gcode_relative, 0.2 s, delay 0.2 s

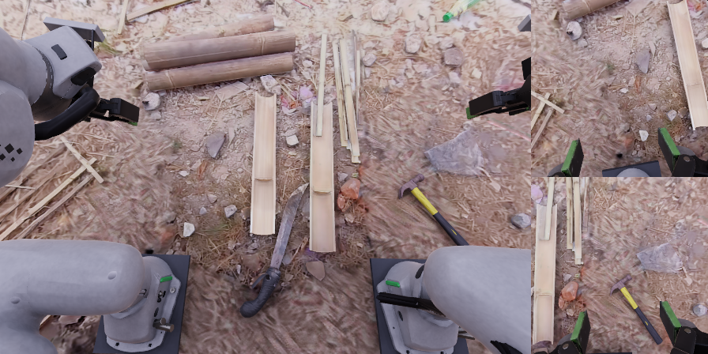R 330 -416 377, 34 1 -94, 10 -99 3, 82. L 293 334 397, 36 1 -93, -6 -100 -3, 87. Camera -22 19 858, 39 2 -92, 2 -100 -2

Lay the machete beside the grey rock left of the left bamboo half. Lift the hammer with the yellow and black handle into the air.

T1 G91 G1 X-3.7 Y-1.5 Z-16.8 A-0.9 B2.4 C2.1 S74.5
T2 G91 G1 X-13.9 Y-20.5 Z-14.9 A0.4 B2.8 C-0.9 S80.4
